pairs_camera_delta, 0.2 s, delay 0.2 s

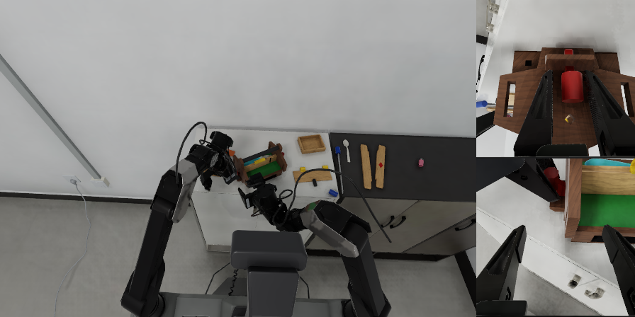R 39 100 968, -41 -41 81, 89 -38 26, 69. L -9 61 1023, 46 30 83, -45 -73 51, 28. Camera 927, 0 -56 -83

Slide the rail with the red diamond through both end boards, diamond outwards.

R: position x=+0 y=+0 z=+0 rotation rx=+0.1 ry=+0.0 rz=+0.0 grip=+1 | L: position x=-17 y=-16 z=-34 rotation rx=+2.8 ry=+2.3 rz=+4.2 grip=+1
